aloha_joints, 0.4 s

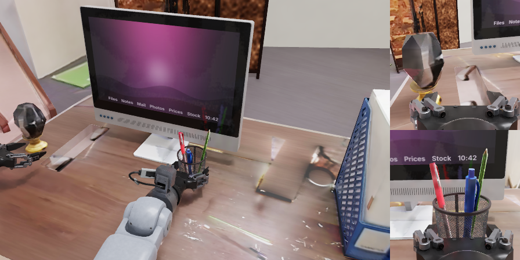R joints -57 68 8 95 24 -13 4, 621 -133 43, 94 24 -24, 25 -97 0, 81. L joints 32 -17 71 -129 -44 -29 -82, 368 298 64, 93 18 -32, 18 -98 -3, 89. Camera 53 -554 637, 67 50 -55, 59 -80 0
[0.557, -0.305, 1.240, -2.247, -0.761, -0.513, -1.436, 0.99, -1.000, 1.185, 0.132, 1.652, 0.423, -0.226, 0.074, 0.91]

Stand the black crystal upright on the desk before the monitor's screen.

[0.696, -0.273, 1.191, -2.190, -0.646, -0.649, -1.499, 1.00, -1.000, 1.185, 0.132, 1.652, 0.423, -0.226, 0.074, 0.84]
